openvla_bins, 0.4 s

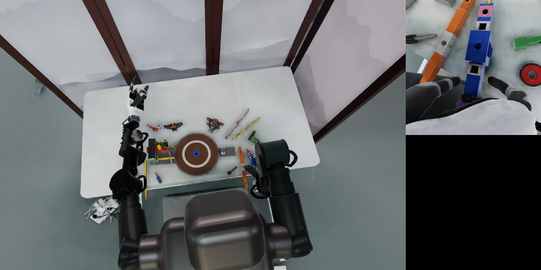R 277 170 1235, -49 2 87, 78 -42 46, 35, tips -31 127 185, -36 177 193, -34 130 137, -57 133 135, -75 133 133. L -276 -232 1114, 36 -82 -45, -58 -57 58, 92, tips 55 103 187, 57 208 184, 48 129 136, 70 130 131, 89 132 128. Camera 1244, -2 -36 -93

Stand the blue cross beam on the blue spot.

127 128 131 127 128 128 65 129 130 127 129 124 127 128 128 128 128 128 128 128 128 128 128 128 128 128 128 128 255 128 128 128 128 128 128 128 128 128 128 128 128 128 128 128
